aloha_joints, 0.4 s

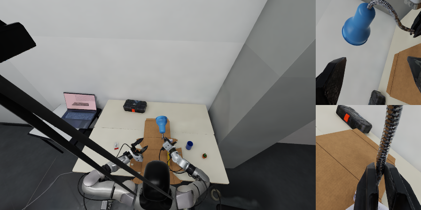R joints -45 -51 48 -19 32 19 -22, 385 -51 164, 88 47 -11, 45 -74 50, 10. L joints -71 108 -83 -36 -16 -19 28, 287 95 270, 69 -72 5, -25 -31 -92, 73. Camera -79 -15 1034, 69 4 -72, 5 -100 0
[-1.239, 1.880, -1.456, -0.632, -0.282, -0.340, 0.482, 0.89, -0.777, -0.892, 0.835, -0.340, 0.567, 0.334, -0.389, 0.12]

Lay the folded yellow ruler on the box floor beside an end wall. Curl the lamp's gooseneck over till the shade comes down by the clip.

[-1.179, 1.836, -1.530, -0.824, -0.500, -0.152, 0.683, 0.91, -0.884, -0.786, 0.967, -0.375, 0.437, 0.718, -0.641, 0.00]
